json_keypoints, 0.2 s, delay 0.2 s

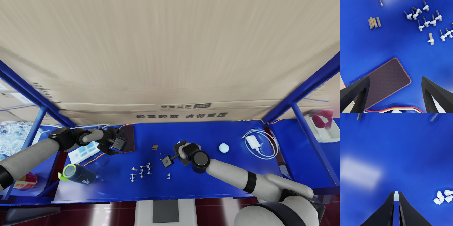R 327 -100 42, 0 -1 -100, 90 44 -1, 6. L 371 188 125, -4 -46 -88, -89 41 -18, 65. Camera 139 -16 800, 51 -3 -86, -3 -100 1
{"right": {"points": [326.8, -98.5, 162.5, 315.3, -105.9, 42.5, 338.6, -94.4, 42.4]}, "left": {"points": [375.1, 244.2, 231.3, 332.6, 206.1, 117.5, 408.6, 170.9, 132.7]}}

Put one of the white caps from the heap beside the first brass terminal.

{"right": {"points": [275.0, -71.1, 142.6, 264.6, -74.5, 22.7, 284.7, -68.2, 22.6]}, "left": {"points": [375.3, 244.1, 231.4, 332.2, 206.3, 117.4, 409.5, 170.5, 132.9]}}
